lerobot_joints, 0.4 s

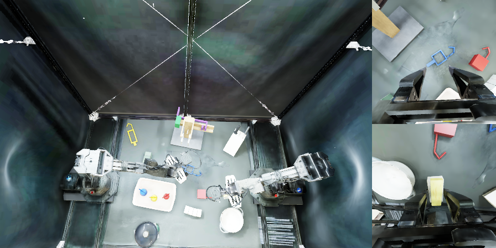R joints 12 -15 47 0 58 4, -50 -246 77, -1 -1 -100, 99 14 -1, 36. L joints 3 13 21 32 32 -57, 83 8 72, 29 -44 -85, -82 -57 1, 62. Camera -205 21 1227, 44 -2 -90, 1 -100 3
{"right_j1.pos": 11.7, "right_j2.pos": -15.4, "right_j3.pos": 46.8, "right_j4.pos": 0.5, "right_j5.pos": 58.1, "right_j6.pos": 4.4, "right_grip.pos": 58, "left_j1.pos": 3.0, "left_j2.pos": 12.6, "left_j3.pos": 21.3, "left_j4.pos": 32.1, "left_j5.pos": 31.7, "left_j6.pos": -56.6, "left_grip.pos": 100}

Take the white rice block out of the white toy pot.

{"right_j1.pos": 1.2, "right_j2.pos": -13.7, "right_j3.pos": 50.9, "right_j4.pos": 0.2, "right_j5.pos": 51.8, "right_j6.pos": 0.1, "right_grip.pos": 54, "left_j1.pos": 3.0, "left_j2.pos": 12.6, "left_j3.pos": 21.3, "left_j4.pos": 32.1, "left_j5.pos": 31.7, "left_j6.pos": -56.6, "left_grip.pos": 100}
